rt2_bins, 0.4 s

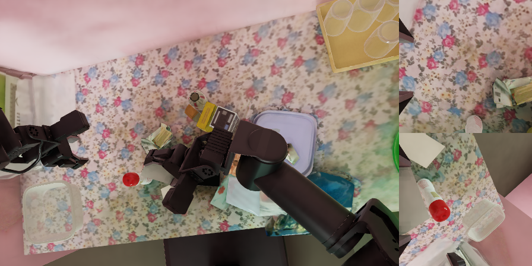R 285 4 161, -8 81 -59, 66 48 58, 82. L 377 234 157, -1 0 -100, -94 -33 1, 61. Camera 259 -257 870, 15 20 -97, -14 -97 -22

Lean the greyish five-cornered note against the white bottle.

0 96 160 115 100 82 151 85 133 136 127 128 128 128 107
